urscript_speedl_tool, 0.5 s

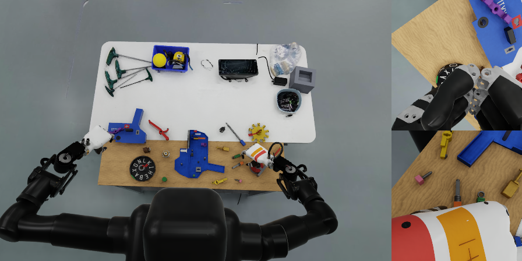R 249 1260 229, -53 80 -28, -48 -1 88, 27, tips -40 127 184, -43 176 202, -46 125 145, -65 132 133, -87 137 128. L -384 1119 277, 18 98 -10, 53 -1 85, 26, tips 36 107 196, 39 168 208, 41 119 149, 61 124 139, 84 127 136. Camera 1306, 0 96 29, 100 0 0

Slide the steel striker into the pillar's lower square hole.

speedl(in_tool([-0.011, 0.001, 0.031, 0.01, -0.01, 0.03]), a=5) # right
rq_move(165) # right
set_thumb([0.000, 0.000, 0.000]) # right
set_index([0.000, 0.000, 0.000]) # right
set_middle([0.000, 0.000, 0.000]) # right
set_ring([0.000, 0.000, 0.000]) # right
set_little([0.000, 0.000, 0.000]) # right
speedl(in_tool([0.000, 0.000, 0.000, 0.00, 0.00, 0.00]), a=5) # left
rq_move(193) # left
set_thumb([0.000, 0.000, 0.000]) # left
set_index([0.000, 0.000, 0.000]) # left
set_middle([0.000, 0.000, 0.000]) # left
set_ring([0.000, 0.000, 0.000]) # left
set_little([0.000, 0.000, 0.000]) # left
